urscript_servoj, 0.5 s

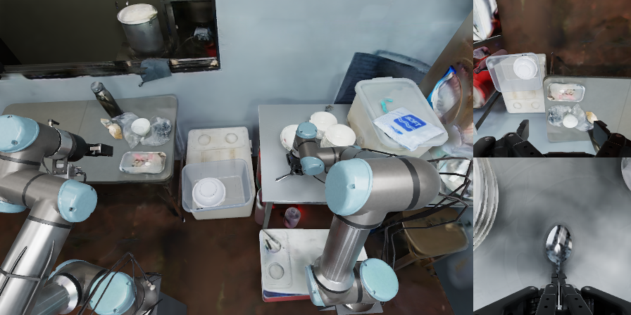R joints 91 -71 119 -137 -90 -113, 502 -260 19, 0 0 -100, -91 -41 0, 4. L joints 72 -126 113 -103 -83 -15, 372 449 413, 46 -2 -89, 3 100 -1, 88. Camera -119 20 1069, 57 -1 -82, -5 -100 -2
servoj([1.5814, -1.2473, 2.0686, -2.3957, -1.5685, -1.9763]) # right
rq_move(243) # right
servoj([1.2509, -2.2059, 1.9653, -1.7972, -1.4493, -0.2624]) # left
rq_move(0) # left

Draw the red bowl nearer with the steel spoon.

servoj([1.5872, -1.3769, 1.9734, -2.1628, -1.5573, -1.9705]) # right
rq_move(254) # right
servoj([1.2665, -2.0770, 1.9915, -1.9774, -1.6723, -0.4498]) # left
rq_move(54) # left
